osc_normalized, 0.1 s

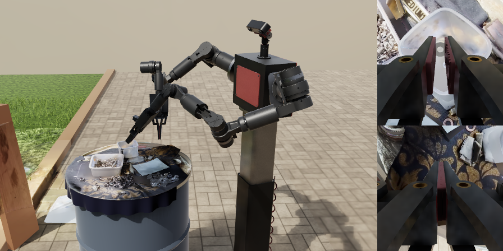R 441 -120 100, 11 33 -94, 94 -33 0, 0. L 599 -108 109, 44 -43 -78, -70 -71 0, 9. Camera 937 1676 838, -32 -88 -34, -94 34 0

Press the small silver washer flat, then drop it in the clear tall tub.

[0.000, 0.000, 0.000, 0.000, 0.000, 0.000, 1.00, 0.010, -0.010, -0.016, -0.010, -0.007, 0.002, 0.86]
